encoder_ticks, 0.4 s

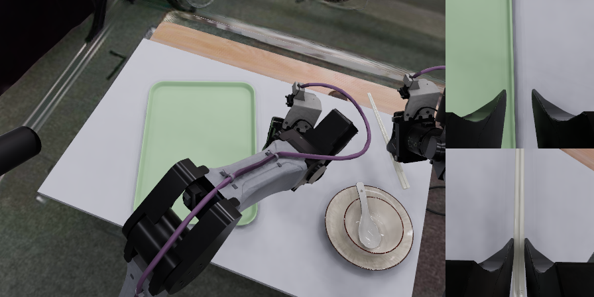R joints 7 130 105 -25 -16 -18, 556 -126 93, 58 35 -74, 51 -86 0, 11. L joints -27 117 84 -30 -41 -29, 443 114 96, 60 42 -68, 32 -91 -28, 29. Camera 37 64 837, 44 18 -88, 37 -93 0
2129,3525,3238,1765,1869,1845,11,1741,3376,3004,1704,1587,1713,29

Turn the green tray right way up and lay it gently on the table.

2208,3566,3328,1736,1934,1923,0,1811,3228,2908,1665,1588,1781,29
